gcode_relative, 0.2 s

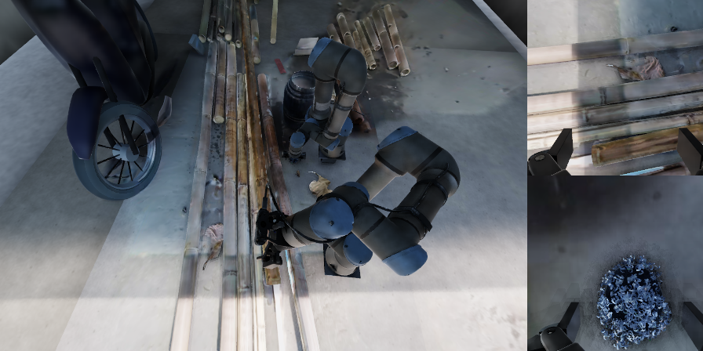R 231 -287 18, -3 -26 -97, -100 2 3, 87. L 375 388 526, 48 -1 -88, 1 -100 1, 88. Camera 355 541 1191, 4 -50 -86, -100 -9 0

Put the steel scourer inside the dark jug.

T1 G91 G1 X-0.1 Y-2.5 Z0.2 A-0.2 B0.1 C-0.2 S87.5
T2 G91 G1 X0.0 Y0.0 Z0.0 A0.0 B0.0 C0.0 S87.6
